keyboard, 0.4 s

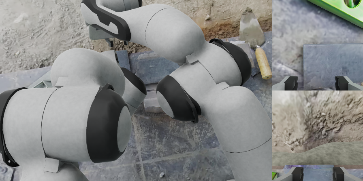R -65 1025 502, 6 89 -45, 99 1 14, 40. L -58 1014 342, 18 96 22, -18 -18 97, 50. Camera 1059, 0 96 30, 100 0 0

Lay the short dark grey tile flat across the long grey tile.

R> a6 f3 s2 x1
